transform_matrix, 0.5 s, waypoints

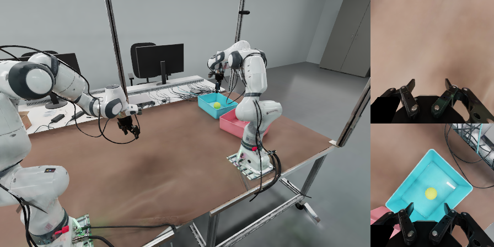R 664 -772 183, 0 0 -100, 66 -75 0, 84. L 388 101 149, 10 -17 -98, -86 -52 0, 85. Camera -600 267 822, 75 -41 -52, -48 -88 0
right matrix: 0.754 0.656 0.002 0.664 0.656 -0.754 0.005 -0.772 0.005 -0.002 -1.000 0.183; gripper: 0.084
left matrix: 0.505 -0.857 0.103 0.388 -0.840 -0.516 -0.166 0.101 0.195 -0.003 -0.981 0.149; gripper: 0.085

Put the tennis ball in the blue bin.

right matrix: 0.754 0.657 -0.003 0.661 0.657 -0.754 -0.003 -0.773 -0.004 0.001 -1.000 0.181; gripper: 0.085
left matrix: 0.506 -0.857 0.103 0.388 -0.841 -0.516 -0.165 0.101 0.194 -0.003 -0.981 0.149
